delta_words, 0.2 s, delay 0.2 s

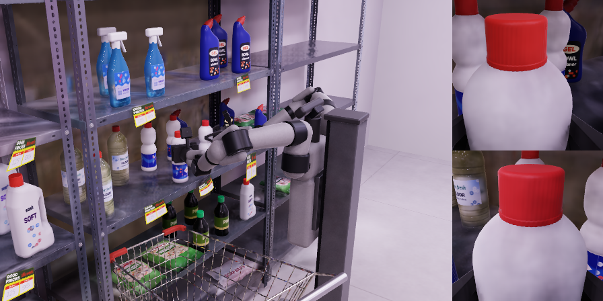R -86 653 1979, -99 1 -10, -10 1 99, 60. L -190 650 1818, -40 1 92, 92 0 40, 59. Base. Camera 802, 0 34 94, 100 0 0

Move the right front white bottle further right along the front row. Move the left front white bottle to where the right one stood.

R up 19 near 1 tipaway 0 close 40 L left 1 up 18 near 2 tipaway 0 close 40 B500500500
